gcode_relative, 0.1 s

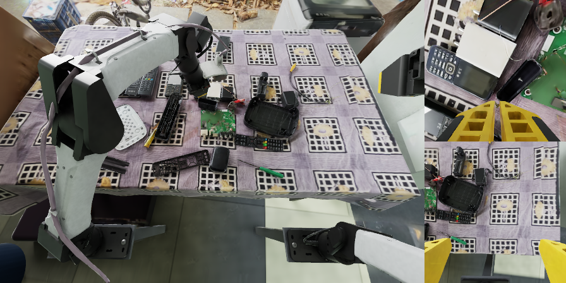R 275 -358 308, 46 0 -89, 0 -100 0, 94. L 464 38 70, 19 -19 -96, -92 -37 -11, 4. Camera 54 -5 542, 42 0 -91, 2 -100 0

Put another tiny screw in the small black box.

T1 G91 G1 X0.0 Y0.0 Z0.0 A0.0 B0.0 C0.0 S94.0
T2 G91 G1 X-1.0 Y-1.3 Z-3.1 A-0.5 B0.5 C0.2 S0.0
